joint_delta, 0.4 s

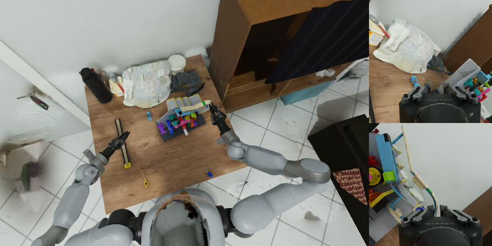R joints 2 23 -81 112 23 -1 46, 574 -197 229, 94 34 1, 21 -61 76, 13. L joints -66 26 129 -109 -93 12 23, 461 287 173, 76 -59 -25, -33 -70 64, 24. Camera 78 -21 1264, 36 -2 -93, -8 -100 -1

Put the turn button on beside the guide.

R499493498506497498502505
